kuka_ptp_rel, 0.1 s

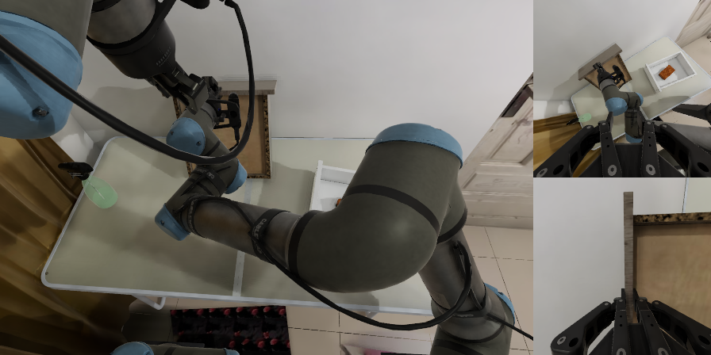R joints -29 -125 -83 -11 35 123, 678 210 311, 93 -2 -38, -38 0 -93, 15. L joints -90 -67 -81 -100 91 32, 359 169 559, 39 0 -92, -49 -85 -21, 50. Camera 5 -1 853, 57 8 -82, 5 -100 -7

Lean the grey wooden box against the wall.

R: PTP_REL {A1 0.02, A2 0.03, A3 -0.05, A4 0.00, A5 -0.02, A6 0.03}
R: GRIP(0.0)
L: GRIP(50.1)
